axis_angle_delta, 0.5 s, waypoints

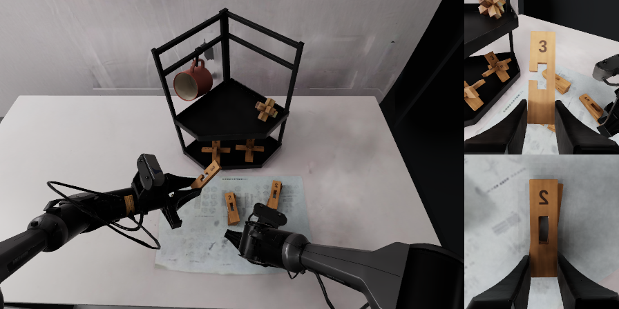R 190 -57 24, 22 -14 -97, -46 -89 3, 25. L 288 103 180, 44 -82 -37, -87 -49 6, 24. Camera 10 2 715, 57 2 -82, 2 -100 -1

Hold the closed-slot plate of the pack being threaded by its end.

right position: -0.5 -0.5 3.9; rotation: 0.48 0.80 0.35 6.5; gripper: 1.2
left position: 0.0 0.1 0.0; rotation: 0.37 -0.06 0.93 0.3; gripper: 1.2
